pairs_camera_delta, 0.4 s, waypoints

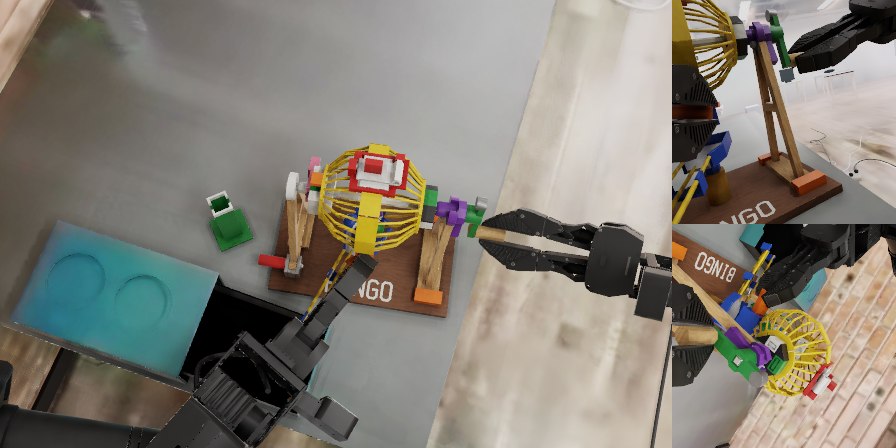R 198 12 892, -90 -20 38, 14 -97 -19, 17. L 35 54 916, 59 -69 42, -27 32 91, 13. Camera 1013, 0 -33 -94

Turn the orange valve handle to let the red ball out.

R: position x=+0 y=+0 z=+0 grip=-6 | L: position x=-1 y=-1 z=+0 rotation rx=-2.9 ry=+14.8 rz=-10.0 grip=-1
